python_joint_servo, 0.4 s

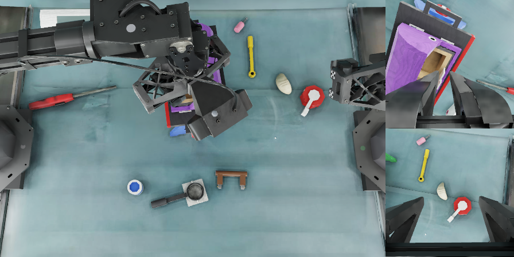R joints 14 -35 37 -44 90 94, 97 -268 273, 69 14 -71, 18 -98 -3, 65. L joints 7 18 -22 0 93 63, 60 17 230, 1 0 -100, -56 83 0, 12. Camera -155 2 783, 26 0 -97, 1 -100 0
right.servo_j([0.245, -0.604, 0.644, -0.762, 1.572, 1.633])
right.gripper.move(0.065)
left.servo_j([0.118, 0.321, -0.388, -0.007, 1.615, 1.096])
left.gripper.move(0.012)

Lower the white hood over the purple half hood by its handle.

right.servo_j([0.239, -0.590, 0.650, -0.769, 1.573, 1.628])
left.servo_j([-0.008, 0.444, -0.555, -0.005, 1.657, 0.749])
